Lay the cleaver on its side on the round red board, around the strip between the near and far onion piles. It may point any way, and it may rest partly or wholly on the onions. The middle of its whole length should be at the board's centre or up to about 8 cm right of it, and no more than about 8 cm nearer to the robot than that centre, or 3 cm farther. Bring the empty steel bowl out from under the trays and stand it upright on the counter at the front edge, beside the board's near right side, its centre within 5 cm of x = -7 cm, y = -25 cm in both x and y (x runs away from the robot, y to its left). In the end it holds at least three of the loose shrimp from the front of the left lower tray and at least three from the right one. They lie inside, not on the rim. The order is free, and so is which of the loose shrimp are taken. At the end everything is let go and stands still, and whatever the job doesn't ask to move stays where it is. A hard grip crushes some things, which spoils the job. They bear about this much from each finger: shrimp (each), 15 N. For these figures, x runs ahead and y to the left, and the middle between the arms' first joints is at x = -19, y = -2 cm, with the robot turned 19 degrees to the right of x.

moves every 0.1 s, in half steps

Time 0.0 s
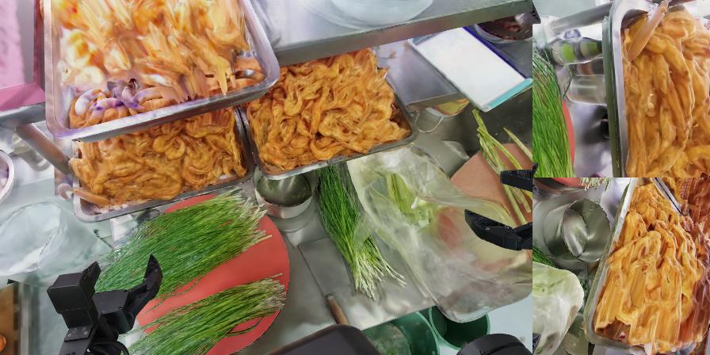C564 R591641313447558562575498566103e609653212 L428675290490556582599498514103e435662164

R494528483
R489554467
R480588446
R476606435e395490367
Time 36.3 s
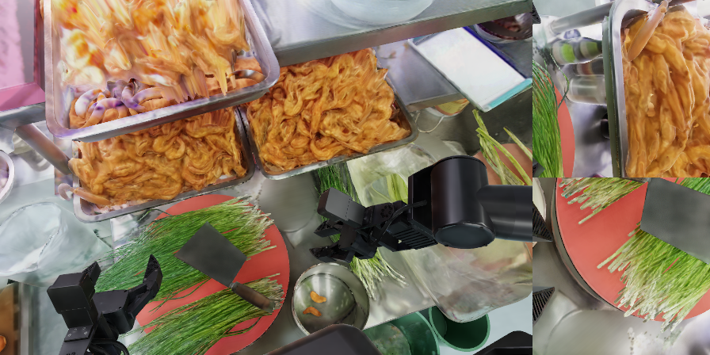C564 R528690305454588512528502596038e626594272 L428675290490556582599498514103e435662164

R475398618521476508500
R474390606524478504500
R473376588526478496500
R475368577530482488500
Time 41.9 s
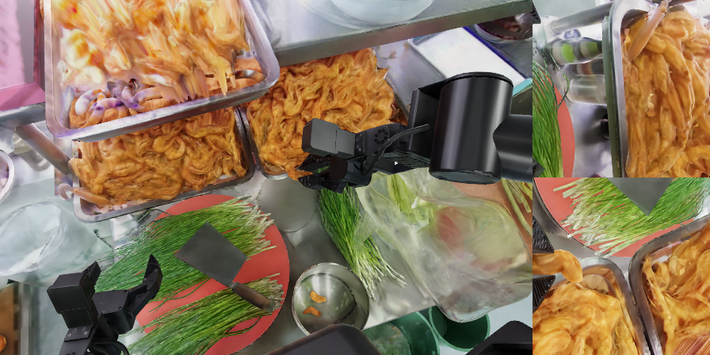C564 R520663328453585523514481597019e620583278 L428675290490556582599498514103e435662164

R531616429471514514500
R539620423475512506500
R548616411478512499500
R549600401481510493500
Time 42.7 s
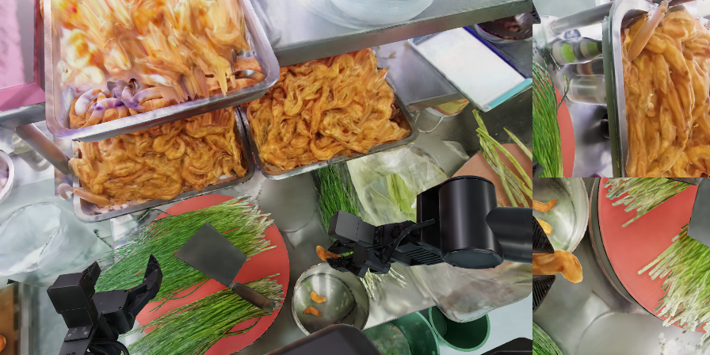C564 R540701294464593512528498596019e630599266 L428675290490556582599498514103e435662164

R554582390490504480500
R540600406489502483500
R525612423491502486500
R510624451494500490500
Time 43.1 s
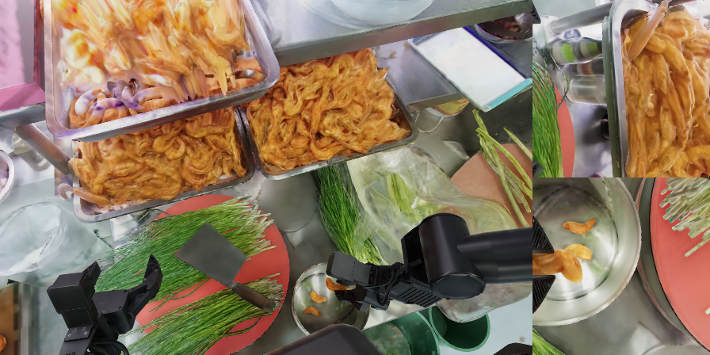C564 R545721280474596511531498595019e624603274 L428675290490556582599498514103e435662164

R494630468492500495500
R492610484495498496500
R494588487
R489568493
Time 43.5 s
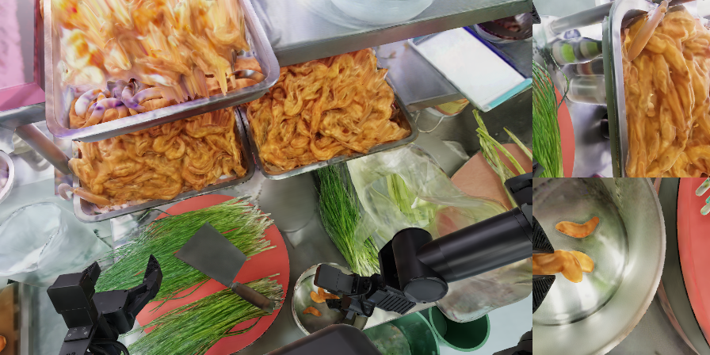C564 R543741278475597509530499595019e612611287 L428675290490556582599498514103e435662164

R488560496
R492534495e485528502
R500512496e500512496
R501502497
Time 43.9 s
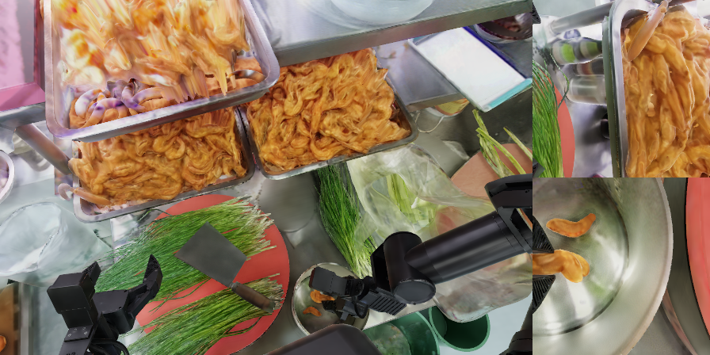C564 R542747278476597508530500595019e608616288 L428675290490556582599498514103e435662164

R501500497
hold
R501498497498500501516
R501496497498500501516
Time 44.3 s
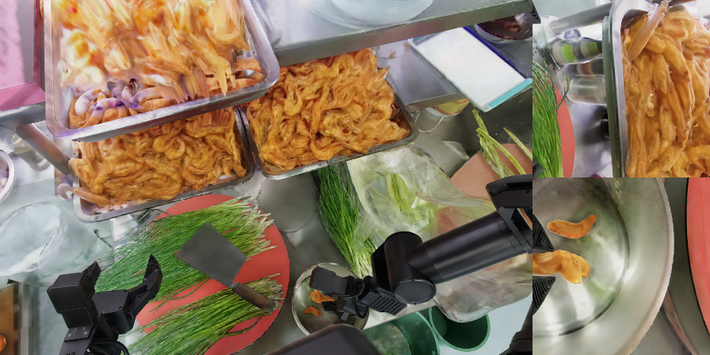C564 R542747278475597508530500595025e609615287 L428675290490556582599498514103e435662164

R508462497500500500513
R516428495500500500506
R518390498
R520366502
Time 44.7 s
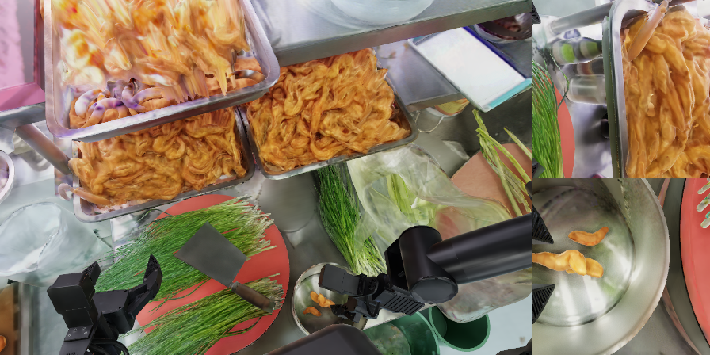C564 R546731276477597506530501595034e618607281 L428675290490556582599498514103e435662164

R494358528505508508500
R468360554510516512500
R440382581513520518500
R421402599516522521500
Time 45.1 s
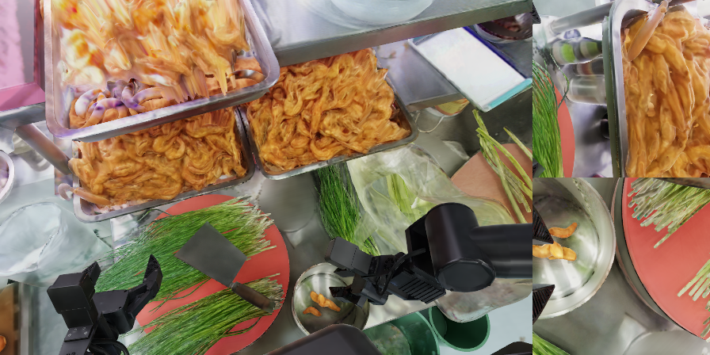C564 R539706285469594513541500591034e628600270 L428675290490556582599498514103e435662164

R415418605514524519500
R412424605514524519500
R413422598516522521500
R412418589516520521500
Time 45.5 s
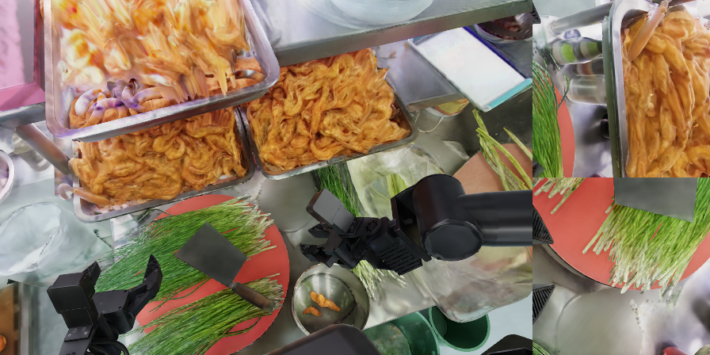C564 R522690305460587528557500582034e622595277 L428675290490556582599498514103e435662164

R410410575517518523500
R409404566520514525500
R409396548523508528500
R410388533523504528500
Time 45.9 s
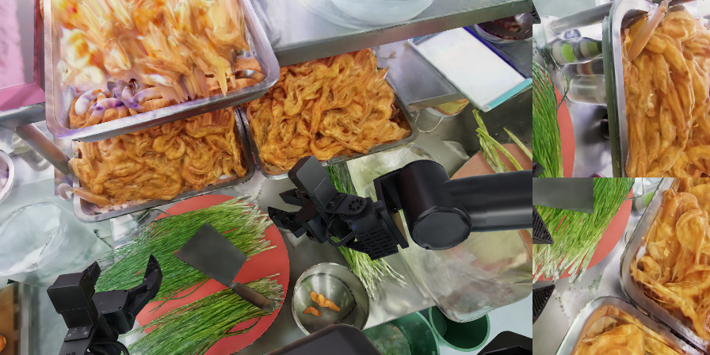C564 R503669318448573545565500576034e616592284 L428675290490556582599498514103e435662164

R408396534525504529500
R405406541525504529500
R409444550520502525500
R411468568521502522500
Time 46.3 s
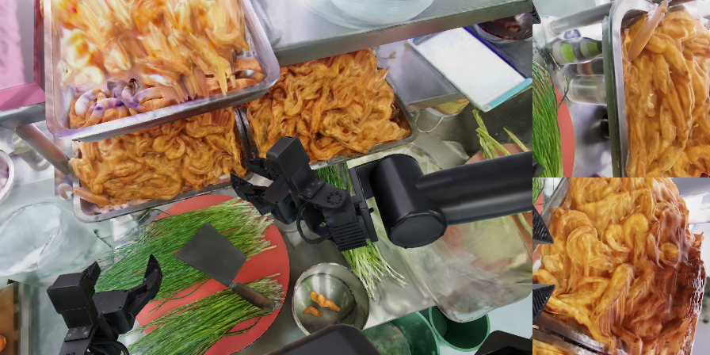C564 R484652329437551558567499574034e608591291 L428675290490556582599498514103e435662164

R429490564515502516500
R442498551510502512500
R470500528504502507500
R490504506
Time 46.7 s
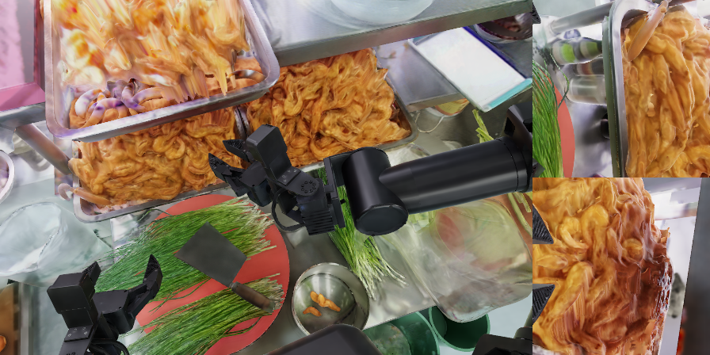C564 R475651338434543562568500573034e599594297 L428675290490556582599498514103e435662164

hold
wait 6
R479510516
R461522532
R453530539
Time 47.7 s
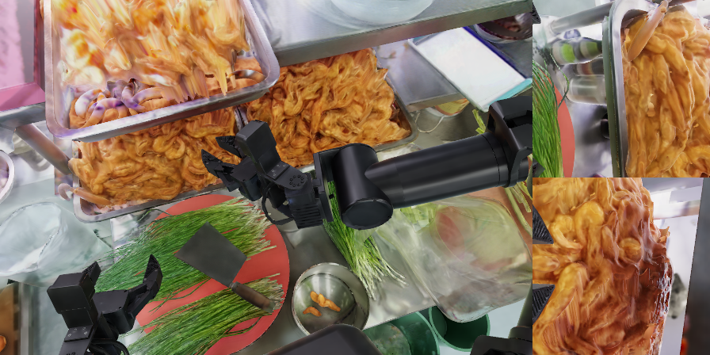C564 R470653342434542562568500573034e594595300 L428675290490556582599498514103e435662164

R455534540
R468530527
R482526516
R489526512
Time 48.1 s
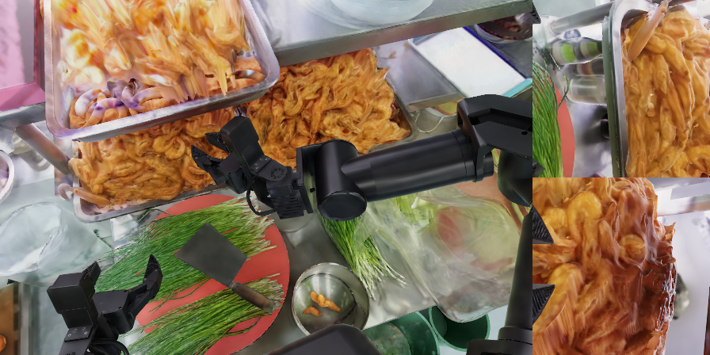C564 R464659347434542562568500573034e586598302 L428675290490556582599498514103e435662164

R489526509
R495518503500500500495
R500510500500500500495
R503504501500500500491
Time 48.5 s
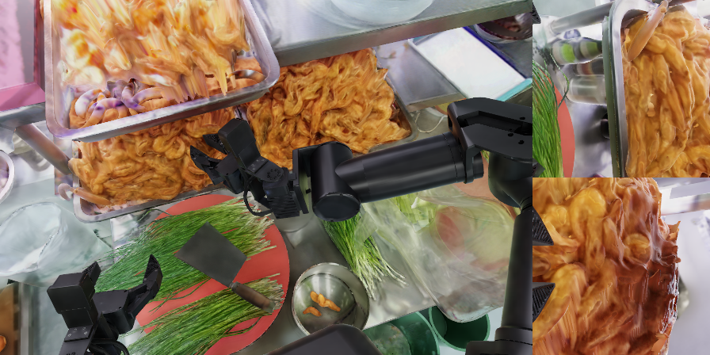C564 R463661348434542562568501573030e585600303 L428675290490556582599498514103e435662164

R501502502500500500491
R501502502502500499491
R502502499502500499491
R502502499499500498491
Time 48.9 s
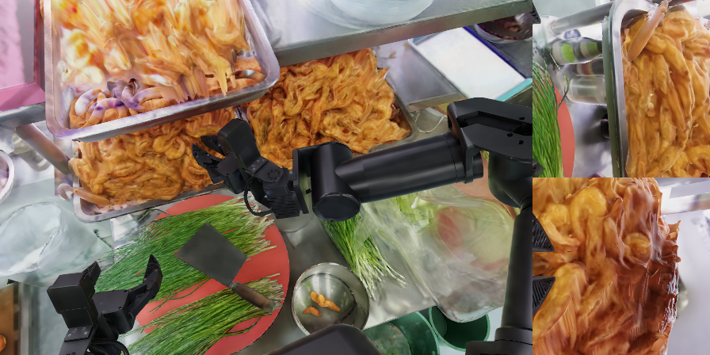C564 R463661348434542562568500573020e584600303 L428675290490556582599498514103e435662164

R500502500499500498491
R500502500500500500491
R500502500500500500495
R500502500500500500495
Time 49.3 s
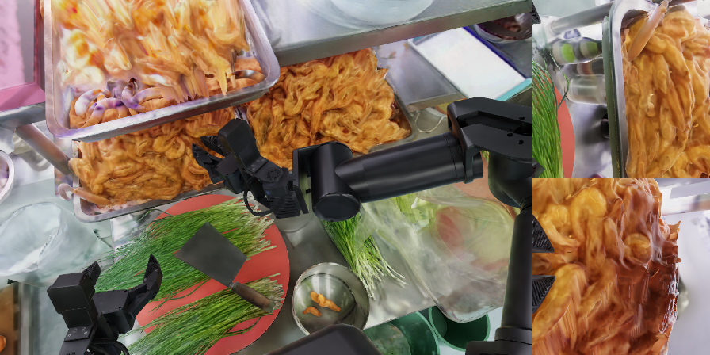C564 R463661348434542562568500573019e585600303 L428675290490556582599498514103e435662164

R502480499500500500495
R502460496500500500506
R515446483
R525444472
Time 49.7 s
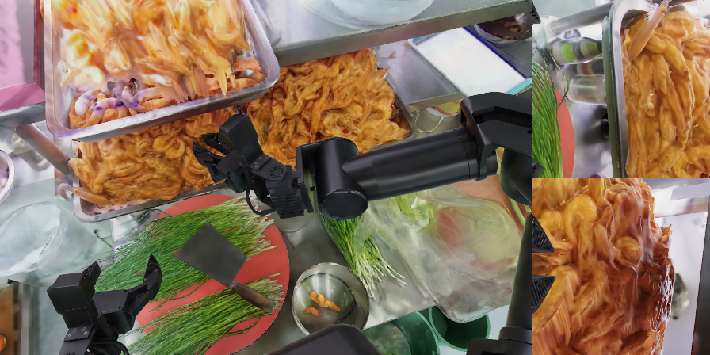C564 R465655345434543562568500573019e588597302 L428675290490556582599498514103e435662164

R532456468
R532460468
R520476483
R505490497
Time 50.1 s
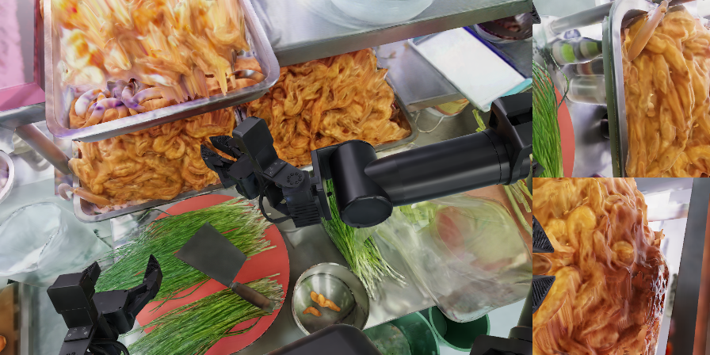C564 R470650340434542562568500573019e595594299 L428675290490556582599498514103e435662164

hold
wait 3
R523500476497498495500
R545504451491498489500
R572510426486498485500
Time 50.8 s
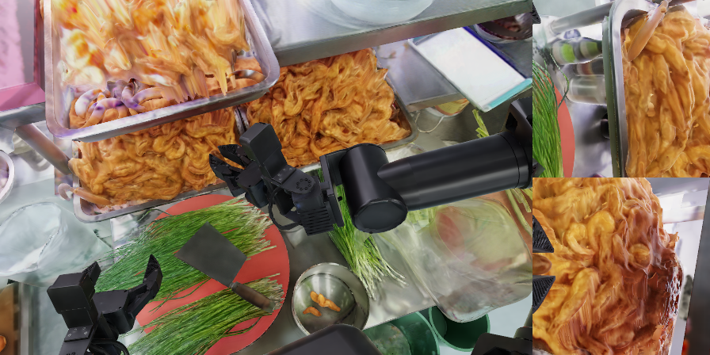C564 R476651333436549559567500574019e600592296 L428675290490556582599498514103e435662164

R587514410484496482500
R596540423481496477500
R595562440480496475500
R591584461477498474500
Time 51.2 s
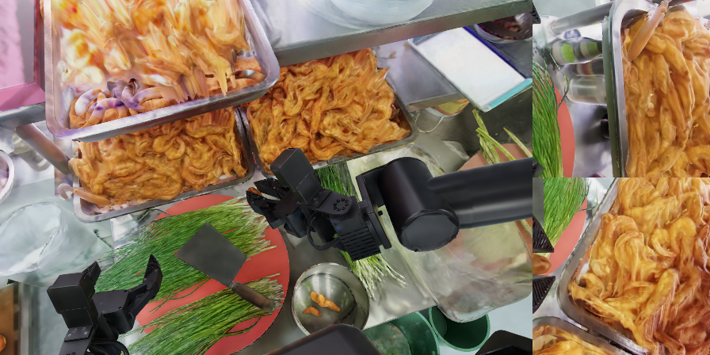C564 R496662319444568548565500576019e613591287 L428675290490556582599498514103e435662164

R585598473477498474500
R584600468481498477500
R584598454482498478500
R581592430484498482500
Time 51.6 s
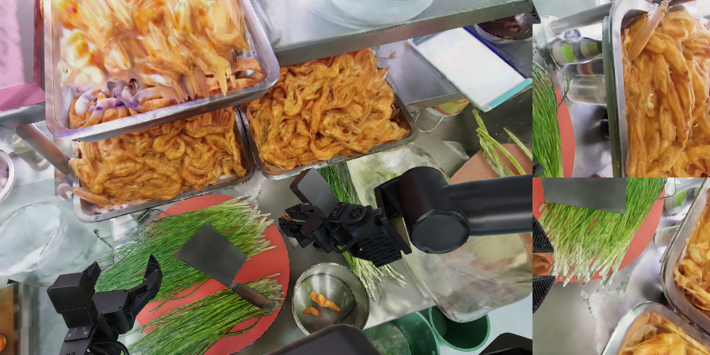C564 R513682311456582537563499577019e619594281 L428675290490556582599498514103e435662164

R579582415486498485500
R575574398485498488500
R570568394489500490500
R569564388490500492500
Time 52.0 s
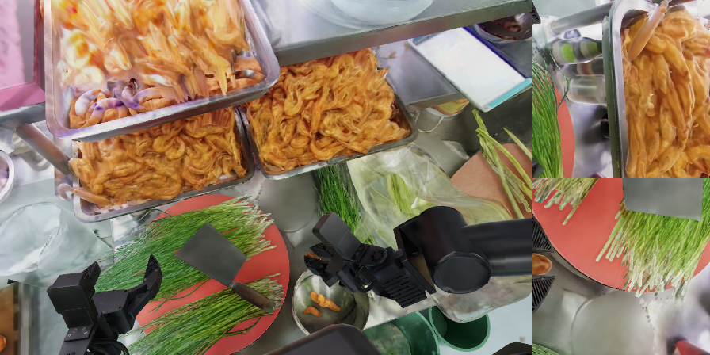C564 R527696293462587532562498578019e627600270 L428675290490556582599498514103e435662164

R569562381487500491500
R567564382487500491500
R564568384490500492500
R549590401490500492500
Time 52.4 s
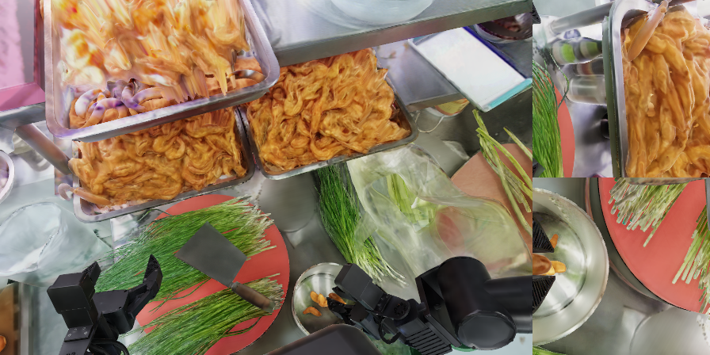C564 R540709273467590528562498579019e632606260 L428675290490556582599498514103e435662164

R534608415489500493500
R510622456491496494500
R490626485493496497500
R479606504
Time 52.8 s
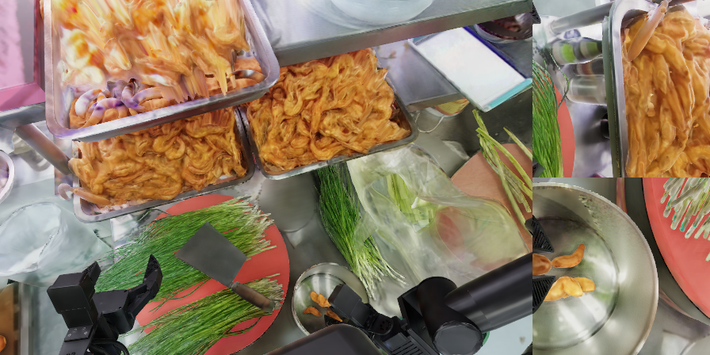C564 R540732267469592524561500579019e619615278 L428675290490556582599498514103e435662164

R481584503
R483564506
R482554509
R489530505
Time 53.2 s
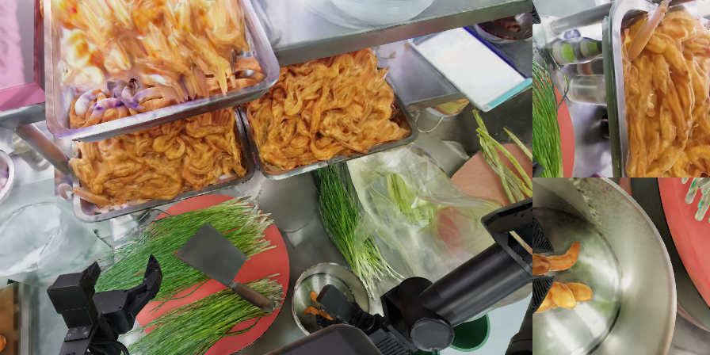C564 R537745269469592524561500579019e610624283 L428675290490556582599498514103e435662164

R494510502
hold
hold
hold
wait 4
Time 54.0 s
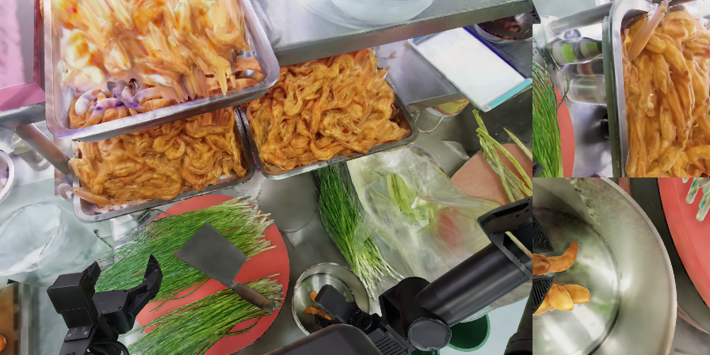C564 R537746269469592524561500579019e610624283 L428675290490556582599498514103e435662164

R500498500500502500514
R500496500500500500513
R509462492500500500510
R521428484
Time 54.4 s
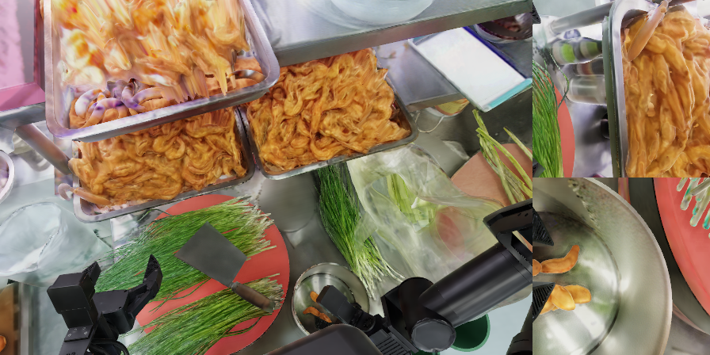C564 R538741267469592523561500579031e613621281 L428675290490556582599498514103e435662164

R530392481
R532370483
R507362519503494505500
R484364553505490508500
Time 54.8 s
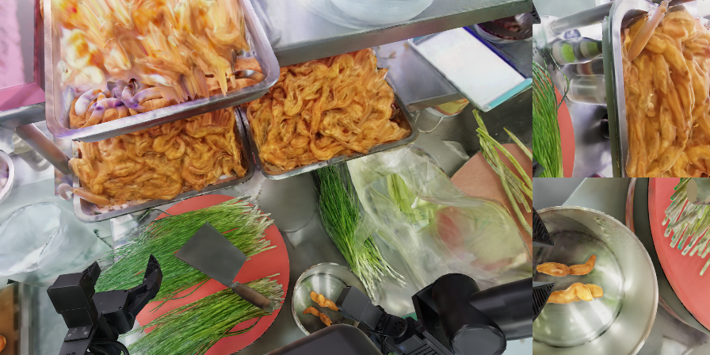C564 R543717264468593519556502582031e630606265 L428675290490556582599498514103e435662164

R453384603511486510500
R433406630513482513500
R429422639515476512500
R433430634511476510500
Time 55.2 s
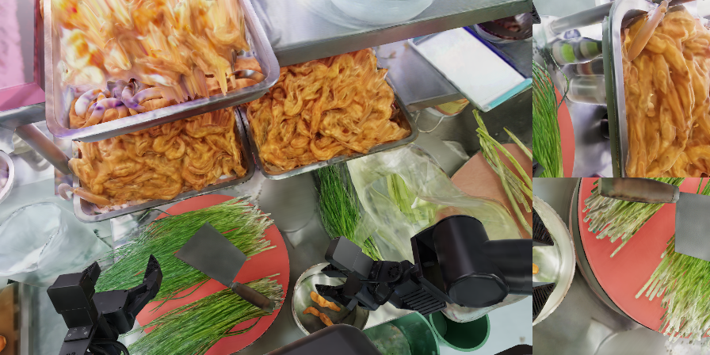C564 R530699285457589517544504590031e630601264 L428675290490556582599498514103e435662164

R432430628511476510500
R431428626512478511500
R426422611512480516500
R422414601513482518500
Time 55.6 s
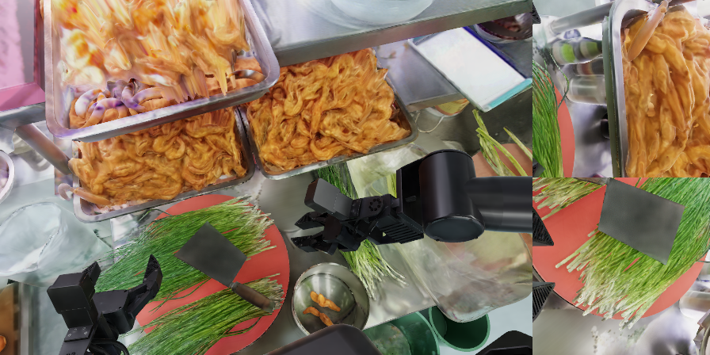C564 R515684308446583515529502596031e622592277 L428675290490556582599498514103e435662164

R414404578514484522500
R409396562514486526500
R407396547515488531500
R405398544514490534500
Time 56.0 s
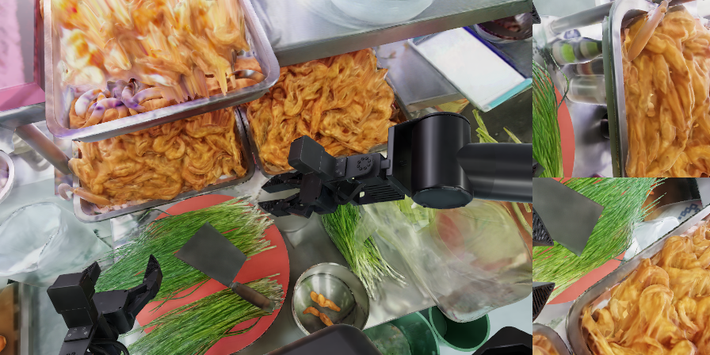C564 R496663319429568516519497598031e617588283 L428675290490556582599498514103e435662164

R406430550512492530500
R409458562511492529500
R425482554507494522500
R441496549505496516500
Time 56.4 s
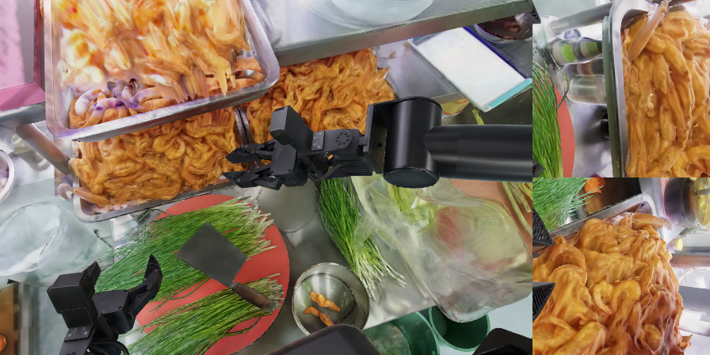C564 R478654331416552516515494599031e609589290 L428675290490556582599498514103e435662164

R468502525503498508500
R493506507
hold
hold
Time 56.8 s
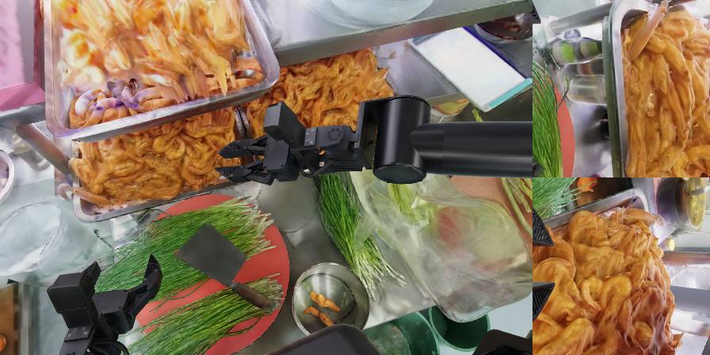C564 R476654333415550516514493599031e605590293 L428675290490556582599498514103e435662164

hold
R475512506
R449526509500498500500
R435536506
R439540508
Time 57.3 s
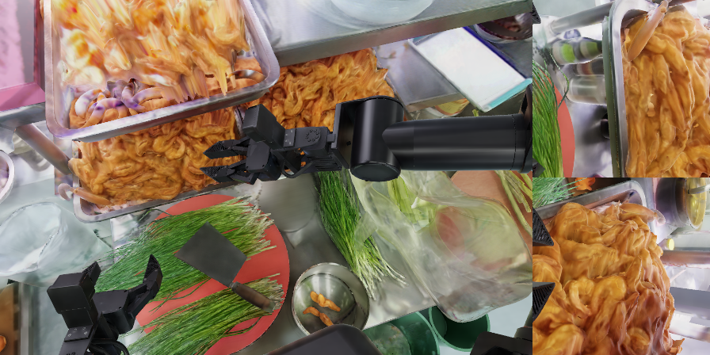C564 R466659335415550516514493599031e597591298 L428675290490556582599498514103e435662164

R455536504
R473530503
R485528502
R487528501
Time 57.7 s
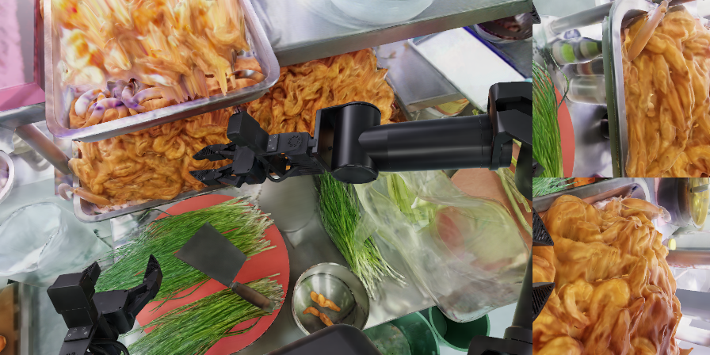C564 R460664335415550515514493599031e590595301 L428675290490556582599498514103e435662164

R493518500500498500495
R499508498500498500495
R502504499500500500491
R502504499499500498491
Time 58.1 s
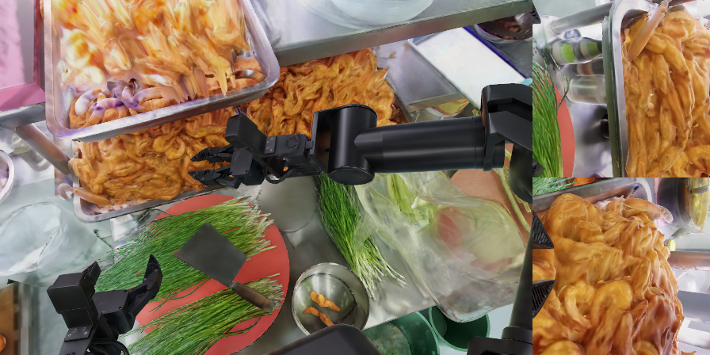C564 R460666335414549515513493599024e589596302 L428675290490556582599498514103e435662164

R502504499501500497491
R502502499502500499491
R499502498500500500491
R500502500500500500492
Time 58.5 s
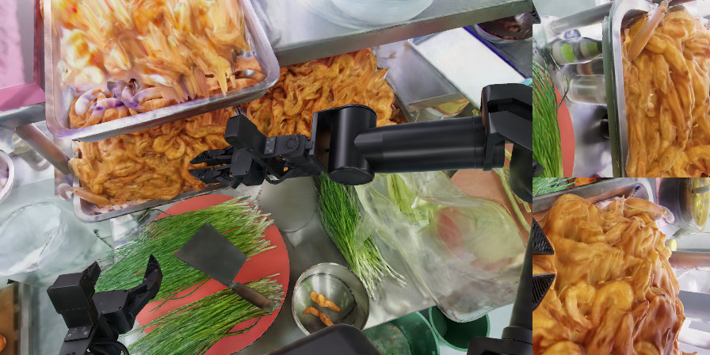C564 R460666335415550515513493599016e589596302 L428675290490556582599498514103e435662164

R500502500500500500493
R500502500500500500495
R500502500500500500495
R504484495500500500506
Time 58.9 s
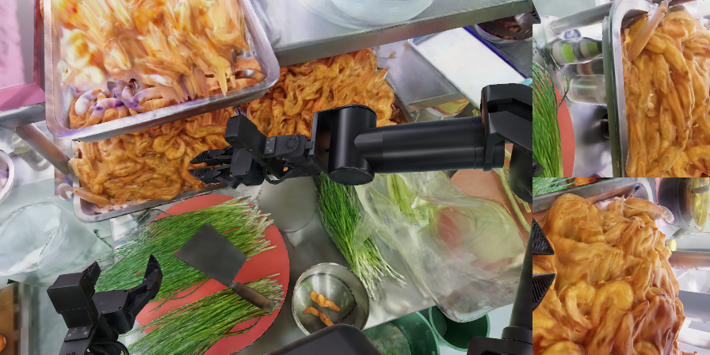C564 R460666335415550515513493599015e590595301 L428675290490556582599498514103e435662164

R508466490
R522448491
R536440494
R540446496
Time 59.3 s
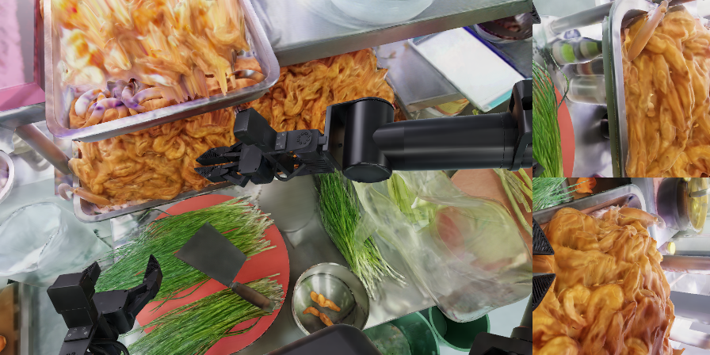C564 R465658333415550515513493599015e595591299 L428675290490556582599498514103e435662164

R536454496
R519474497
R506488501
hold
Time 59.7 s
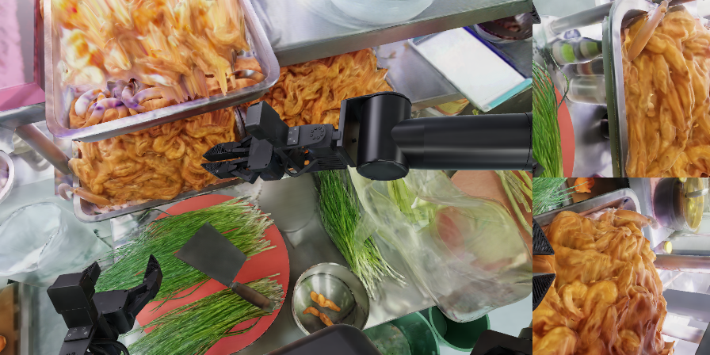C564 R469653332415550515513493599015e601589296 L428675290490556582599498514103e435662164

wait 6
R528504480497502492500
R553508460496504486500
R582516443494506480500
R601528432491508475500
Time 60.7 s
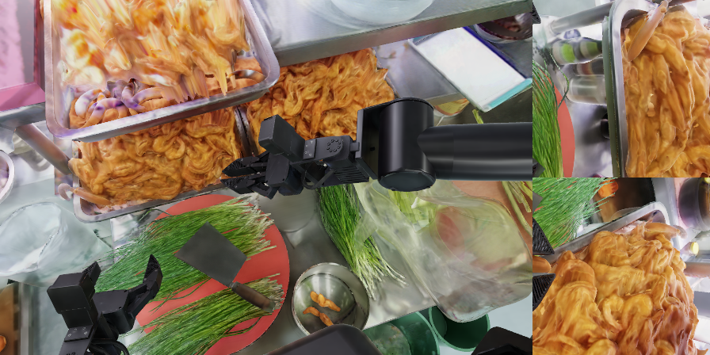C564 R482657323422561515516495599015e608587290 L428675290490556582599498514103e435662164

R603552447489510471500
R597572463491510470500
R595588471491510470500
R594594469490508473500
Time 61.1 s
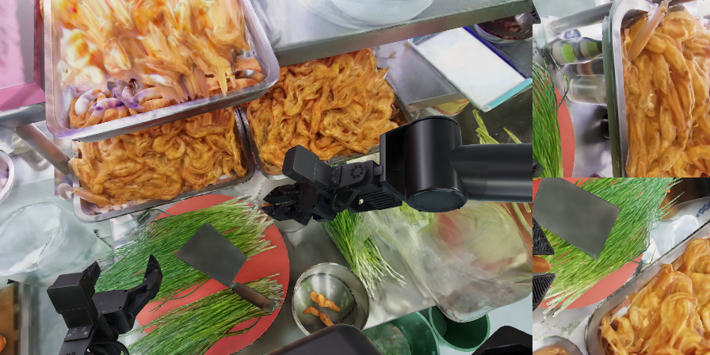C564 R502673315438577515522498598015e617588283 L428675290490556582599498514103e435662164

R591592457491508475500
R590590441491508478500
R584582423490504480500
R584578416491504482500
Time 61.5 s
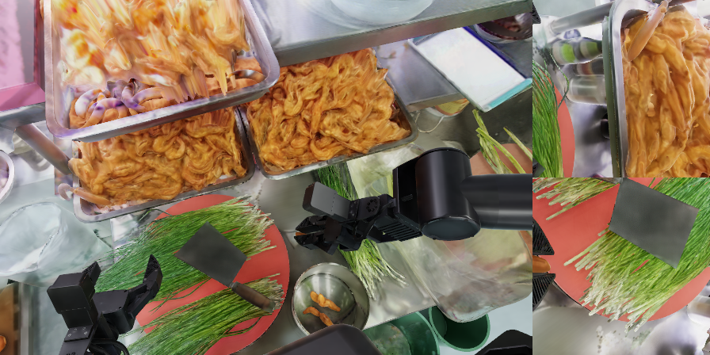C564 R521690303452587514526499597015e623593277 L428675290490556582599498514103e435662164

R579572408495504484500
R576570400493504485500
R574572397491504486500
R572574400493504485500
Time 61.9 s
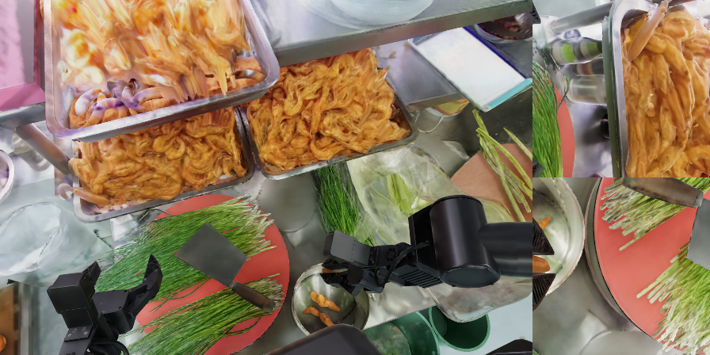C564 R537705286462592513529499596015e629600268 L428675290490556582599498514103e435662164

R555592411493504488500
R537610427494504490500
R512624455493502493500
R491630475495498496500
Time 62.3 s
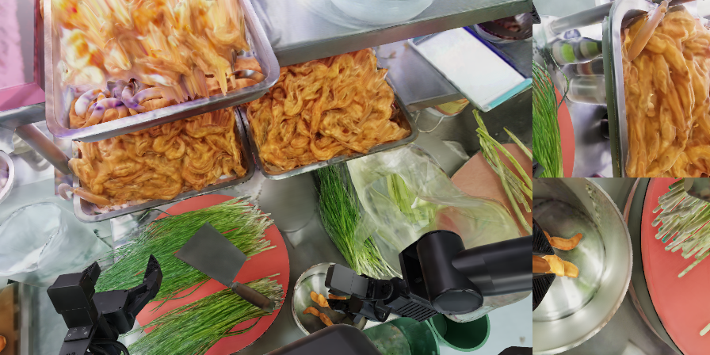C564 R541726276466593512532499595015e623605275 L428675290490556582599498514103e435662164

R486610490
R486588490
R483568499
R483560499
